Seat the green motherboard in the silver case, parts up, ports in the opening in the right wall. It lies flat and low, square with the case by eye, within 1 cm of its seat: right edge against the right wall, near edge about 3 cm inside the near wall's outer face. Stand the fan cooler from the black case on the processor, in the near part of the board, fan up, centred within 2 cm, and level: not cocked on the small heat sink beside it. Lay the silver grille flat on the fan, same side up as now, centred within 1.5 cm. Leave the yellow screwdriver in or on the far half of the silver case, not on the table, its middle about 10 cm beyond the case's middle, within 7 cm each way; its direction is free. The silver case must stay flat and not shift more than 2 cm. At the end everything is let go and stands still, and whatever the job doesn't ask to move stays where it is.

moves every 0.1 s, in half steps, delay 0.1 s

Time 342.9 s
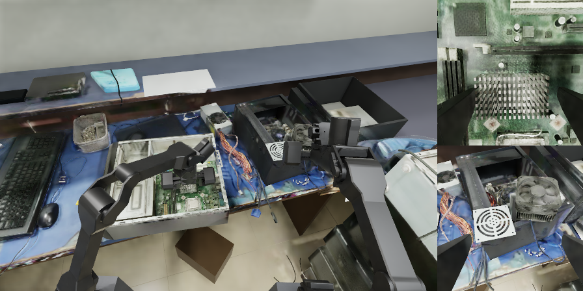C546 R573624366499559581600500501086 L478690371498596528599499511075

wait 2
R503498510498500500490 L498494500
R504496519496498500490 L498488498
R511494542490496499487 L496462500
R514494562484494496493 L496442500500498500500
R523498577482492496487 L490418503500498500481
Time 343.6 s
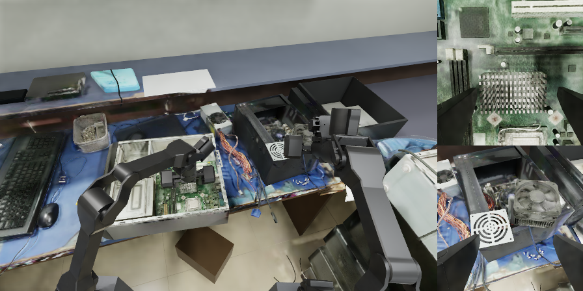C546 R575623372498563578600500502066 L477686371498596527599499511075

R526504584480490498493 L481406506498498498481
R530516584480490499487 L457402519499500494479
R532526583480492499494 L438410525497504490495
R531532572484492500500 L409436531493504489493
R530534562486492502500 L395456533492504487508
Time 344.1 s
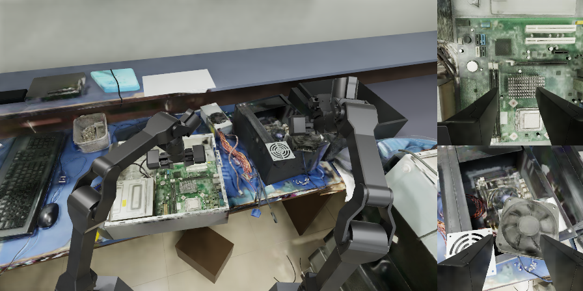C546 R582627393494575566600500510046 L467664375502597525599495511040

R521526541490496503500 L384484528490504487500
R513518526492498501500 L376500523487504488500
R505510511 L371510512488504486500
L370510506490504485500
L370510496492504481500
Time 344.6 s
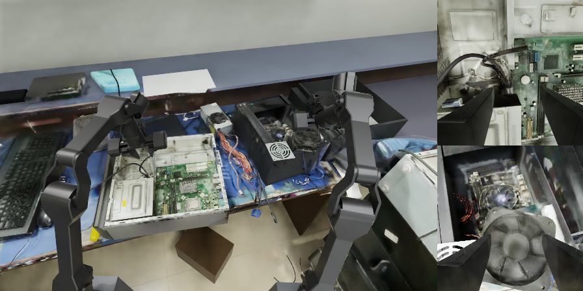C546 R586632401491580560599502513048 L437662381514598516598484509043

L372506490497504479500
L373506480501502478500
L374506476503500478500
L386522474503500478500
L398540475502502480500
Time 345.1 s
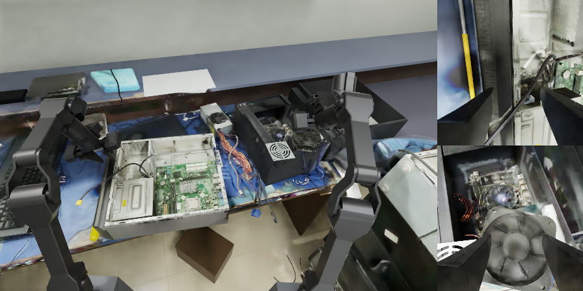C546 R586632401491580560599502513048 L405664377532594515594466508043

L422562478500502486500
L440576482495500489500
L465562490495500493500
L479542493497500496500
L494518497
